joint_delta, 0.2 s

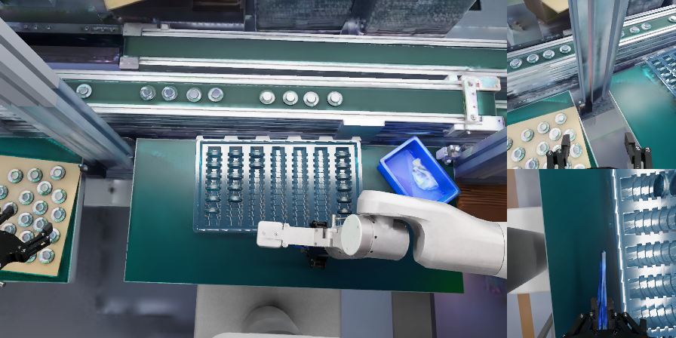R joints 77 46 -94 -131 69 68 6, 236 -54 67, 0 29 -96, 100 -5 -2, 10. L joints 82 35 -84 -125 -57 31 -49, 252 449 201, 75 -27 -61, -34 -94 0, 70. Camera 183 53 961, 23 1 -97, 3 -100 0

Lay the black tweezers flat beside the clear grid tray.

R526345401536730480219490
